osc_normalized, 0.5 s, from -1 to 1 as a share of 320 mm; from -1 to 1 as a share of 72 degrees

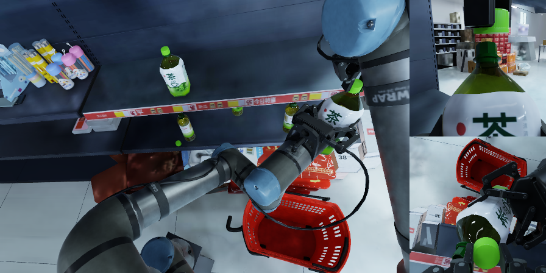R 496 -97 265, 0 0 -100, -51 86 0, 31. L 500 -97 159, 89 -45 -7, -45 -89 0, 85. Camera 71 0 674, 42 35 -83, 38 -91 -19

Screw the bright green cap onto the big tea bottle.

[0.000, 0.000, 0.020, 0.000, 0.000, 0.000, 1.00, 0.000, 0.000, 0.000, 0.000, 0.000, 0.000, -0.04]
